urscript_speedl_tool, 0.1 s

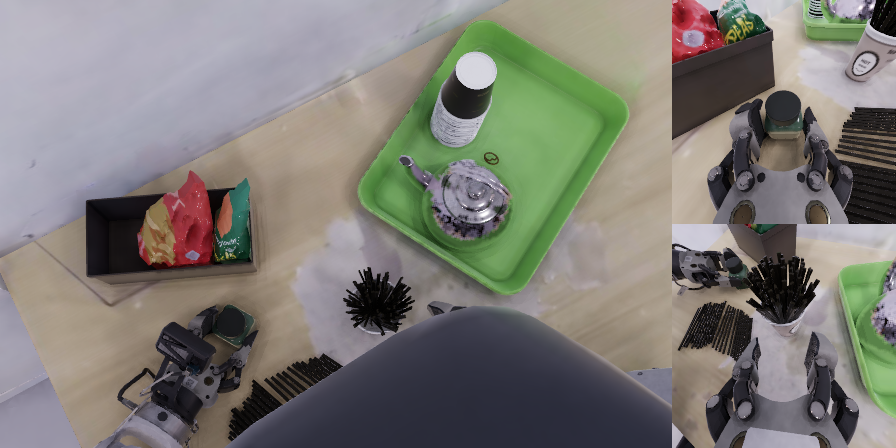R 108 1013 109, -76 45 47, 57 10 82, 64. L -143 1063 123, 47 31 82, 87 0 -50, 51. Camera 1096, 0 97 25, 100 0 0

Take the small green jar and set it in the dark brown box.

speedl(in_tool([0.000, 0.000, 0.000, 0.00, 0.00, 0.00]), a=5) # right
rq_move(111) # right
speedl(in_tool([0.000, 0.000, 0.000, 0.00, 0.00, 0.00]), a=5) # left
rq_move(164) # left
